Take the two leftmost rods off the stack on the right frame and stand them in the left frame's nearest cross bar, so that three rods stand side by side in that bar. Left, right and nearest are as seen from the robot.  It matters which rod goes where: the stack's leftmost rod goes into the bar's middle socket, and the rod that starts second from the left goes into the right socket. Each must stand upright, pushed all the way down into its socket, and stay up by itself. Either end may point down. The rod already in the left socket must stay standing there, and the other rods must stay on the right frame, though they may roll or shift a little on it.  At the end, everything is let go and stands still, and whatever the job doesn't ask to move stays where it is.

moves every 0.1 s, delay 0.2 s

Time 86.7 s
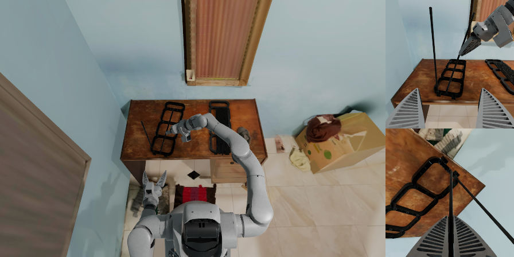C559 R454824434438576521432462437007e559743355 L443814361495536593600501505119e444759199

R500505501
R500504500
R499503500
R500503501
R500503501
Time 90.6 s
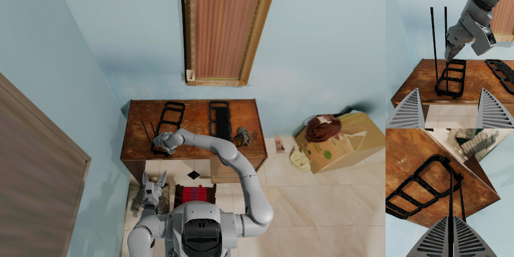C559 R439825423463582543427502432007e544741352 L443814361495536593600501505119e444759199

R502502498
R502502498
R501502497
R502502497499499499521
R502502498499499499521
R501502498499500499516
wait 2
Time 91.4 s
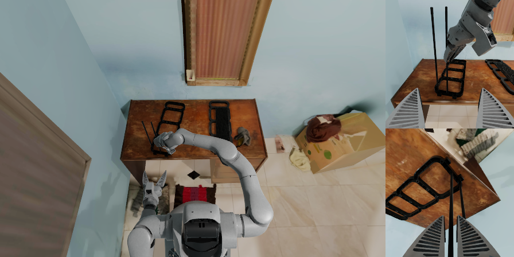C559 R439826423463583542427502432025e544741352 L443814361495536593600501505119e444759199

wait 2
R501499498500500501509
R501499497500500501509
R508492490500500501511
R515486482500500500508
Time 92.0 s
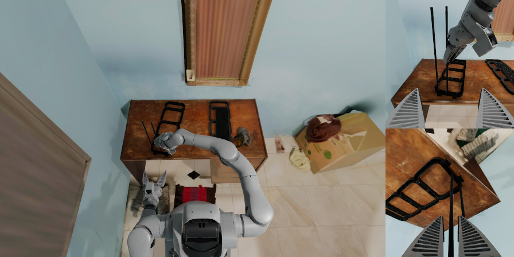C559 R440826422463583542427503431031e545741352 L443814361495536593600501505119e444759199

R517486488498509504481
R514488496496517508478
R518494499494523511491
R523496500493527513500
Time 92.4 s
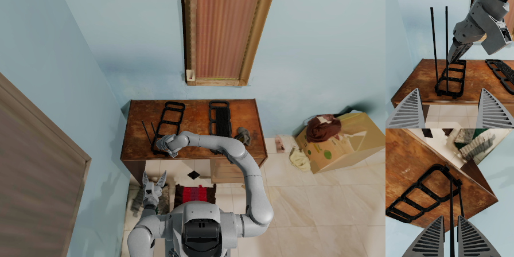C559 R445823416464583542424501434028e552741354 L443814361495536593600501505119e444759199

R530498504493529514500
R533499506493529515500
R537501509493528515500
R539503511493528515500
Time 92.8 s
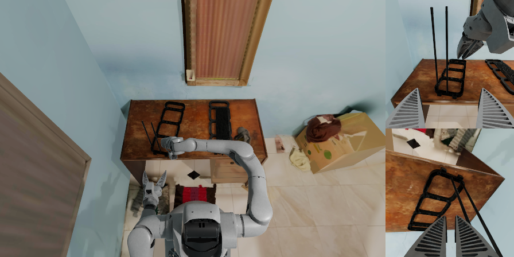C559 R454820416467581549407479471017e563750354 L443814361495536593600501505119e444759199

R542505515493528516500e528514492
R543506517494529516500e528511492
R546506521495529516500
R546509520495528516500
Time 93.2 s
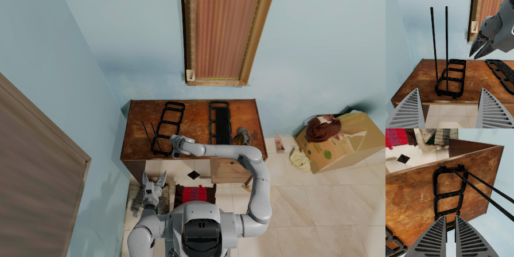C559 R468821420469579553410457510017e574759350 L443814361495536593600501505119e444759199

R547511521496528517500
R546513522497527517500e519516486
R546516523496527518500e516515486
R547515524497528518500
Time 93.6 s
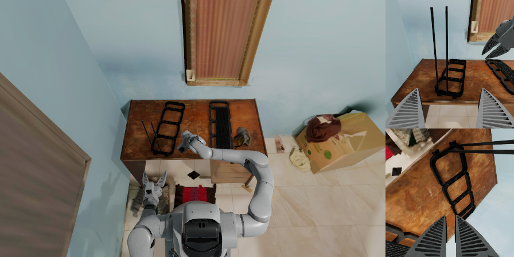C559 R482823427473576559430442542017e582765346 L443814361495536593600501505119e444759199

R546518524497527518500
R545524521496527518500
R546527521497527518500
R543529519497526518500
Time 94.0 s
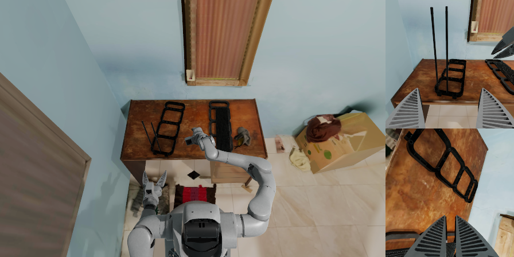C559 R500827440477571566473430566017e586774339 L443814361495536593600501505119e444759199

R539532516497525519500
R536533516497525519500
R533536513497525520500
R530536513498525520500e461529473
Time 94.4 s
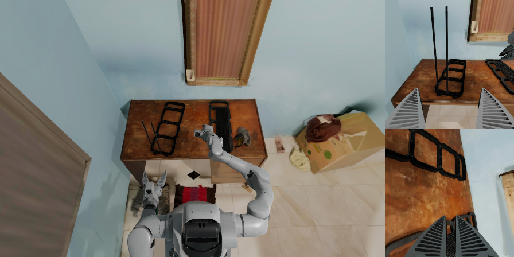C559 R516834452483567572518430569017e581786330 L443814361495536593600501505119e444759199

R526538511498524520500e456524474
R519538509499522521500
R514536509500522522500
R512534509500522522500
